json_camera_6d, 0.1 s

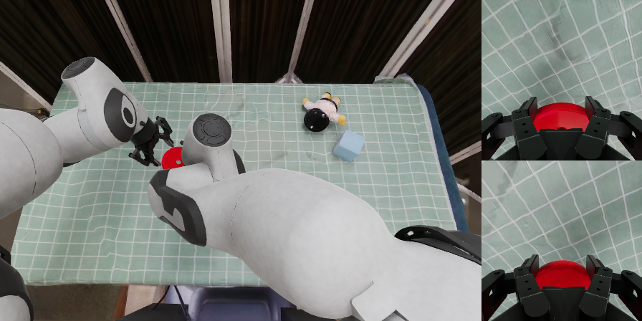R -139 27 766, -27 25 93, -46 81 -35, 60. L -229 -23 770, 23 47 85, 47 -82 32, 60. Camera 826, 0 -37 -93
{"right": {"position": [-0.139, 0.027, 0.766], "rotation": [0.845, 0.524, 0.106, -0.461, 0.815, -0.352], "gripper": 0.060}, "left": {"position": [-0.229, -0.023, 0.770], "rotation": [-0.851, -0.327, 0.411, 0.470, -0.822, 0.320], "gripper": 0.060}}

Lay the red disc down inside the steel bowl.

{"right": {"position": [-0.109, 0.042, 0.742], "rotation": [0.850, 0.495, 0.182, -0.421, 0.844, -0.333], "gripper": 0.060}, "left": {"position": [-0.172, 0.017, 0.756], "rotation": [-0.849, -0.240, 0.470, 0.423, -0.843, 0.333], "gripper": 0.060}}
